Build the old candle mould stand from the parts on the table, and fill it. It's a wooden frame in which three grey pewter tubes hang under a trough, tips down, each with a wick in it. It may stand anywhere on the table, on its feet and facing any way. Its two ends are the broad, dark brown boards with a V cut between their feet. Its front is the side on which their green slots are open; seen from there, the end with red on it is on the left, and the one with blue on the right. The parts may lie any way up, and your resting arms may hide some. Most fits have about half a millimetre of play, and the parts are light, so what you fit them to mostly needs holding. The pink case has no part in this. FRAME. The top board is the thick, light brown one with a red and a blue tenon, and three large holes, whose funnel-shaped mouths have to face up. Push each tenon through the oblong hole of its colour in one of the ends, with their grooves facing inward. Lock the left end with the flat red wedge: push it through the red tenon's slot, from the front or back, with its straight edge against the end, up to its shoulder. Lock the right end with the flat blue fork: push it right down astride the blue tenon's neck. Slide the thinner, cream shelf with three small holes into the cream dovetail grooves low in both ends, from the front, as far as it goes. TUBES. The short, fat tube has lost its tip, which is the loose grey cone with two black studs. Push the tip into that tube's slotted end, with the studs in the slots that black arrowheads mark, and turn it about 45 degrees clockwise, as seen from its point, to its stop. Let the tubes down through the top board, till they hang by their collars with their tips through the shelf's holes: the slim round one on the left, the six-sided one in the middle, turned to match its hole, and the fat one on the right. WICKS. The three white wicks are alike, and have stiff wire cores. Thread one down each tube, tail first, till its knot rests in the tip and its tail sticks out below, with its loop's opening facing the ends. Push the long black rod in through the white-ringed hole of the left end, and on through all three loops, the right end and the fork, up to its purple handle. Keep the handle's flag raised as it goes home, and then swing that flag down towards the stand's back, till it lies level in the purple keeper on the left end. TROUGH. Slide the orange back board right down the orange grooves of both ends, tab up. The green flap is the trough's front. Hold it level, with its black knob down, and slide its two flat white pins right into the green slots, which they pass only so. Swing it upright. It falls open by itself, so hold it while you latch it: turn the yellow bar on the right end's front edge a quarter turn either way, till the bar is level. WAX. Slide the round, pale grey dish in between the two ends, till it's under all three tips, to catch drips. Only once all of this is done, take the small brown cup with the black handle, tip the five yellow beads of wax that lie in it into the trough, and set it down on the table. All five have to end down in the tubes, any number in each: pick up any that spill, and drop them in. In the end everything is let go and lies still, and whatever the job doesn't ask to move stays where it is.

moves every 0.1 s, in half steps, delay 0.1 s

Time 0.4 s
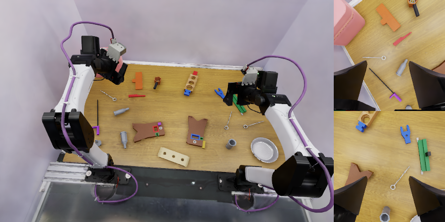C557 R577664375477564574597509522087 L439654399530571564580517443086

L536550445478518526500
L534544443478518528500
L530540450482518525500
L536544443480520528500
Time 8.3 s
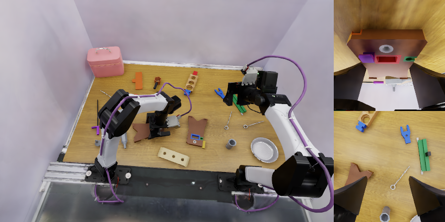C557 R577664375477564574597509522087 L476711353479598496519500402086

L500502500500500500460
L500500500500500502460
L500500500500500502460
L500500500500500500460
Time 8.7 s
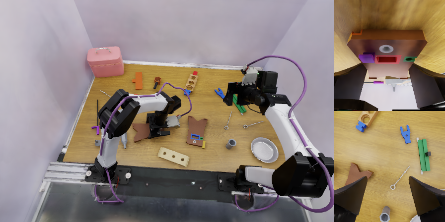C557 R577664375477564574597509522087 L476711353479598496519500402082

hold
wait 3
R487510519502506498488 L502486498
R475520536504510496488 L502472498
R460532557510518495491 L502462498
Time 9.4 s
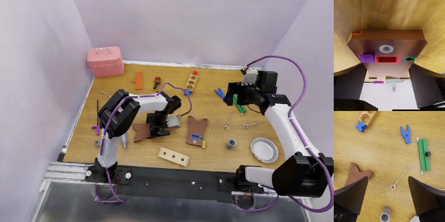C557 R577664375477564574597509522084 L476711353479598496519500402082

R451538572514524497500 L502452498
R461530573518528499500 L504446500
R462518579522532498500 L486434507502492500490
R462512583526536498500 L469424514502482498490
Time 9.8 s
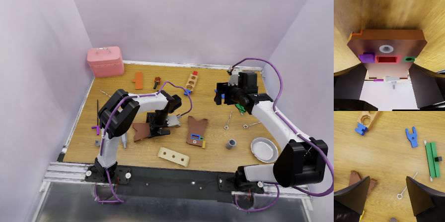C557 R567672382483564574598506518075 L476709353478597495519500402082

R458512583526536500500 L453416519502476498490
R456516583526536500500 L439410523504468498490
R460514583528536500500 L435410519504464498490
R460506585530536500500 L435416513504464498490
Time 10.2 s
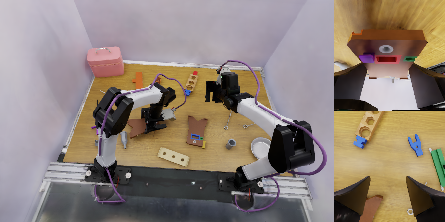C557 R559680391494561579600501507075 L469702357478597492529499404082

R454496588532536502500 L432424507504462498490
R451486594534536503500 L432428505504460498490
R451480594536536503500 L434432503504460498490
R451484592534536503500 L436442505504460496490
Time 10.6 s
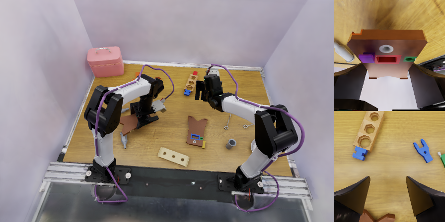C557 R551687401505556583600497495075 L458696360479597488546499411082

R452490586532536504500 L438450505506460496490
R454492582530536504500 L440456504506460496490
R454496580530536502500 L442466504506460496490
R454498578530536502500 L442474506506460496490
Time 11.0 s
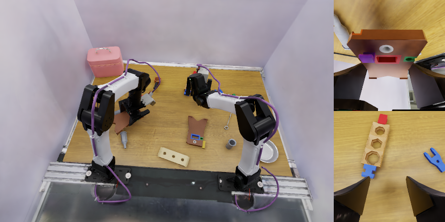C557 R543692412516548586599496483075 L447694362481597484562500421082

R453502574528534502500 L444480506506460496490
R477512574524530502500 L442490506506460496490
R499516572520524503500 L444500508506460496490
R515518569518520503500 L450506508506464496490
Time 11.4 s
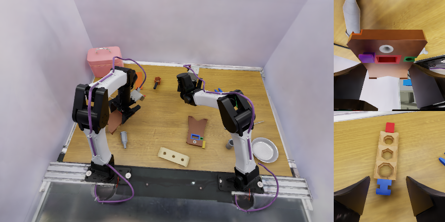C557 R535697421526542587596496474075 L437694363483597482574500433082

R516508555516516503500 L468508506506472496490
R519492541514514503500 L474512502502476496490
R516476527514512503500 L480514499502478496490
R509468519514510503500 L478514498502478496490
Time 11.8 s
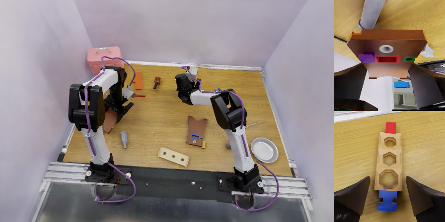C557 R536703427530539587595496469075 L428695365486597482583502445082

R507470518512508503500 L480512497502478496490
R507472518512508503500 L486508499502482496490
R507474516510508503500 L492506499502484496490
R507476516510508503500 L494506498502484498490
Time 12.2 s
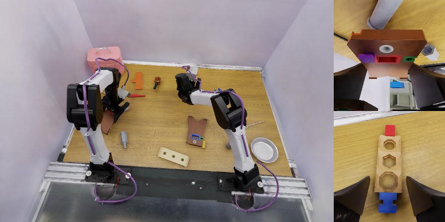C557 R536703428531538587595497468075 L424697365487597481587502451082

R507486510506506502500 L494504496502484498490
R506498504 L492504497502484496490
R504506500 L496502496500486496490
R500508498 L500500496500490496490
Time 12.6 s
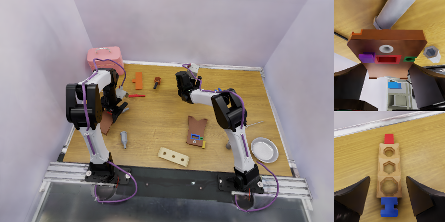C557 R536699430533534588594500465075 L421699365488597481589502455082

R498508498 L506498498500492496490
R498504498 L510496497502494496490
L510494497502494496490
L508494497502494496490
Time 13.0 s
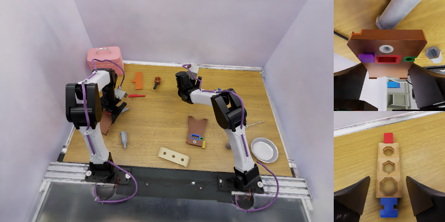C557 R537699430533534588593500464075 L421699365488597480590502456082

L508494497502494496490
L506494498
L504494498
L502494498
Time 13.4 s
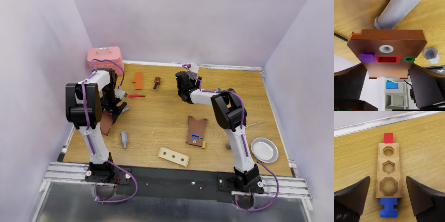C557 R537699430533534588593500464075 L421700365490597480591501458082

L500494498
L498494498
L498494498
L498494498
L500494498
L500494500
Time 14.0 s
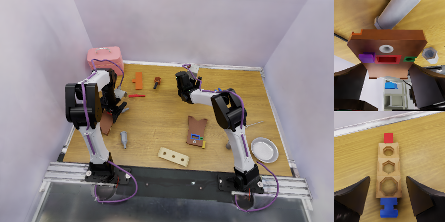C557 R537699430533534588593500464075 L422699365491598480591500459082

hold
hold
hold
hold
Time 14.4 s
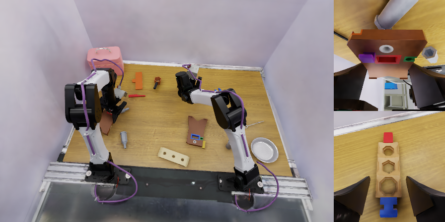C557 R537700430534535588593499464075 L422699365491598480591500459082

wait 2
R505506510
R507514520
R512522527
R516530533
R518536533
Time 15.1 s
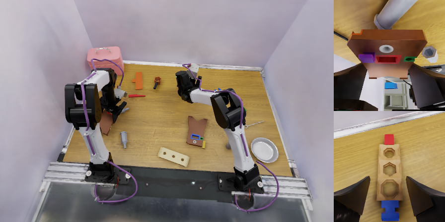C557 R537700432534534588593500464075 L422699365491598480591500459082

R514530531
R508520525
R504514524
R504510522
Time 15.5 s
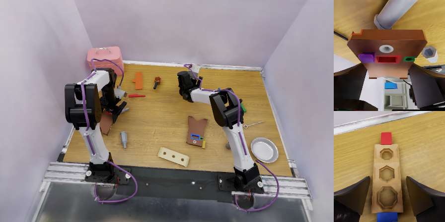C557 R540705435534536587593500463075 L422699365491598480591500459082

R504510524
R508512521
R508514521
R507512520
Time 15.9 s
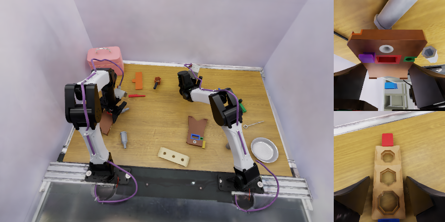C557 R540706437534536587593500464075 L422699365491598480591500459082

R505508518
R503504514
R501502510
R501502510
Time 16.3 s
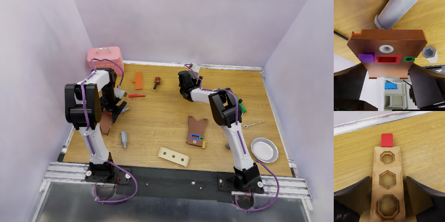C557 R540707438534536587593500464075 L422699365491598480591500459082

R501502510
R503502508
R502502506
R502502502502498500460
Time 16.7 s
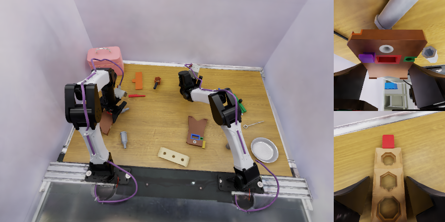C557 R540707439533535588593500464075 L422699365491598480591500459082

R500502500502500500460
R500502498500500500460
R500504496500500500460
R500504496500500500460
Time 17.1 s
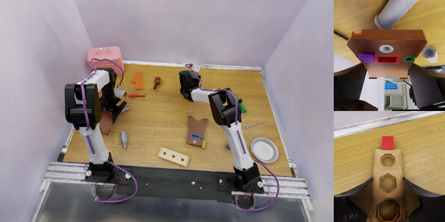C557 R541707440533534588594500465054 L422699365491598480591500459082

R500504496500500500460
R500504496
R500504496
R500504496
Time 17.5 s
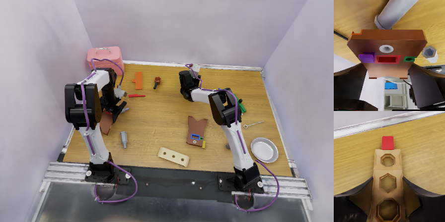C557 R541707440533534588594501465054 L422699365491598480591500459082

R502504496
R502504496
R502504496
R502506496
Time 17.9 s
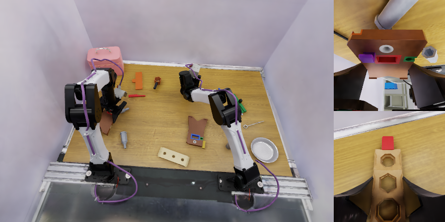C557 R540707440533533589594501465054 L422699365491598480591500459082

R500506496
R502504496
R502504496
R502506496
R502504496
R502504496
R502504496
R502504496
R502504496
R502504496
R502504496
R502504496
R502504496
R502504496
R500504498
R502504498
R502504498
R502504498
R498480498 L519490511505506492490
R496456496 L538482521511510481490
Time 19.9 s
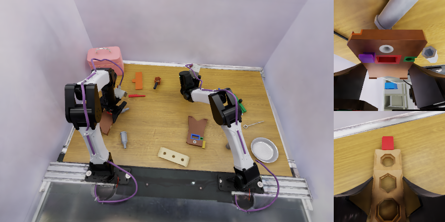C557 R541707440533534588594501465054 L422699365491598480591500459082

R495434492498488500490 L559466536518516469490
R497416492498478502490 L573454543523522460490
R493410488502464504490 L581442542527526456490
R481406491508452505490 L585432540529528454490
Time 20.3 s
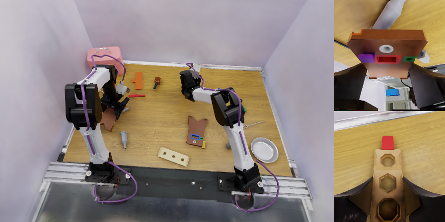C557 R541706436530540587595497469054 L428696370501599487589493455082

R480408507517460507490 L564442525523522462490
R475404510523456508490 L566434525525524462490
R467398512527450510490 L570432525527526460490
R467398514529458510490 L560442520524522468490
